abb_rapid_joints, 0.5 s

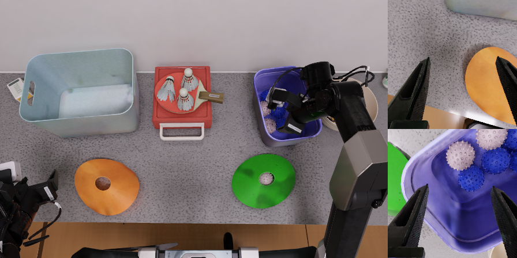R joints 6 124 -123 69 11 -58, 427 -257 161, 21 19 -96, 90 -43 10, 65. L joints 17 61 -39 14 -3 1, 244 397 209, 72 19 -67, 26 -96 0, 74. Camera 121 6 873, 36 0 -93, 0 -100 0
T_ROB_R: MoveAbsJ [5.7,124.2,-122.7,68.6,10.6,-57.8], vmax, fine, tool0;
T_ROB_R: g_MoveTo 65.2;
T_ROB_L: MoveAbsJ [17.4,61.1,-38.7,14.3,-2.8,0.8], vmax, fine, tool0;
T_ROB_L: g_MoveTo 74.0;

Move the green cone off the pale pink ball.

T_ROB_R: MoveAbsJ [18.7,98.0,-71.7,45.6,1.0,-12.1], vmax, fine, tool0;
T_ROB_R: g_MoveTo 15.2;
T_ROB_L: g_MoveTo 73.7;
